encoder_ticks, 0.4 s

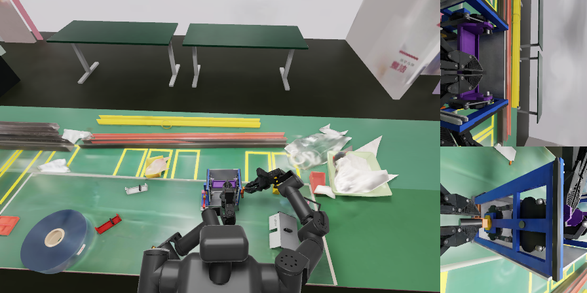R joints -54 -42 54 -67 -19 6 76, 538 -151 150, -4 71 -71, 100 6 0, 18. L joints -21 10 -51 -119 41 37 74, 506 -24 256, 96 5 -28, 5 -100 0, 8. Camera -105 0 1324, 64 2 -77, 4 -100 1
1431,1571,2661,1283,1835,2117,2909,18,1806,2158,1467,690,2515,2468,2886,8

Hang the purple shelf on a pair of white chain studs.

1431,1571,2661,1283,1835,2117,2909,9,1793,2156,1470,709,2518,2464,2879,0
